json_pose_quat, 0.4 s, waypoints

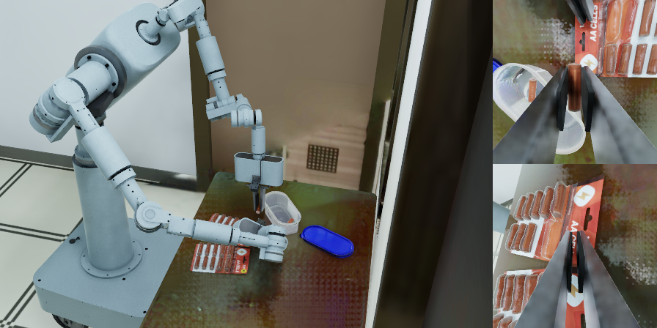R 448 -151 22, -48 54 -69, 87 19 -46, 4. L 455 -57 90, 8 -16 -98, -100 -1 -8, 13. Camera 931 -1472 1277, -29 77 -56, 94 35 0
{"right": {"position": [0.448, -0.151, 0.022], "rotation": [0.391, -0.637, -0.664, -0.031], "gripper": 0.004}, "left": {"position": [0.455, -0.057, 0.090], "rotation": [0.028, 0.705, -0.703, 0.085], "gripper": 0.013}}

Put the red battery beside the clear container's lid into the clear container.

{"right": {"position": [0.448, -0.153, 0.020], "rotation": [0.386, -0.641, -0.663, -0.026], "gripper": 0.005}, "left": {"position": [0.509, 0.003, 0.090], "rotation": [-0.017, 0.593, -0.800, 0.088], "gripper": 0.000}}
